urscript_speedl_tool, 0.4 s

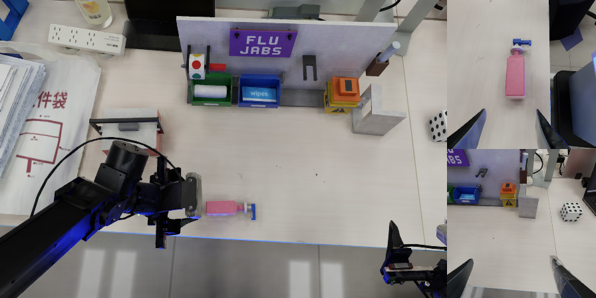R 312 550 55, -2 50 87, 100 0 3, 87. L -56 697 114, 70 71 3, 3 1 -100, 53. Camera 759, 1 95 31, 100 -1 0

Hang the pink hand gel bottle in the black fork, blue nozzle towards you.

speedl(in_tool([0.000, -0.001, 0.001, 0.00, -0.01, 0.00]), a=5) # right
rq_move(0) # right
speedl(in_tool([-0.002, 0.000, 0.001, 0.00, 0.00, 0.00]), a=5) # left
rq_move(105) # left
